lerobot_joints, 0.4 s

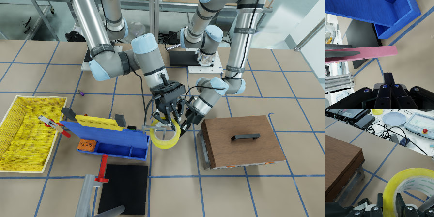R joints 115 -67 94 -162 -85 -6, 639 92 283, 59 38 -71, 54 -84 -1, 22. L joints -88 -118 -119 7 55 114, 638 110 132, 54 -55 -63, -56 32 -76, 0. Camera 860 13 813, -48 5 -87, 1 100 5
{"right_j1.pos": 114.8, "right_j2.pos": -67.5, "right_j3.pos": 93.7, "right_j4.pos": -161.8, "right_j5.pos": -85.0, "right_j6.pos": -6.2, "right_grip.pos": 25, "left_j1.pos": -88.3, "left_j2.pos": -117.8, "left_j3.pos": -119.1, "left_j4.pos": 6.8, "left_j5.pos": 55.2, "left_j6.pos": 114.1, "left_grip.pos": 0}

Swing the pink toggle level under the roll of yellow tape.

{"right_j1.pos": 114.8, "right_j2.pos": -67.5, "right_j3.pos": 93.7, "right_j4.pos": -161.8, "right_j5.pos": -85.0, "right_j6.pos": -6.2, "right_grip.pos": 0, "left_j1.pos": -90.8, "left_j2.pos": -122.9, "left_j3.pos": -115.7, "left_j4.pos": 9.8, "left_j5.pos": 57.0, "left_j6.pos": 111.7, "left_grip.pos": 0}
